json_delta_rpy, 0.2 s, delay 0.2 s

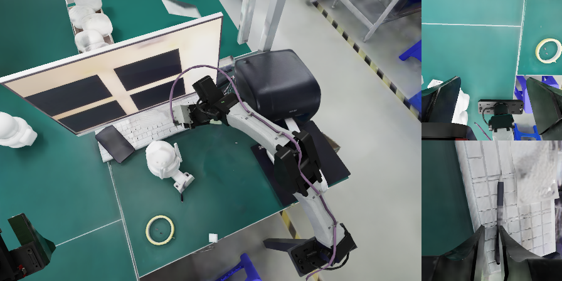R 573 -87 46, 37 58 -73, 92 -13 37, 18. L 282 354 303, 46 0 -89, 0 -100 0, 87. Camera 172 9 806, 36 -16 -92, -39 -92 1

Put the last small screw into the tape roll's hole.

{"right": {"position": {"x": -30.2, "y": -27.5, "z": -3.9}, "rotation": {"roll": -3.4, "pitch": 4.7, "yaw": -3.8}}}
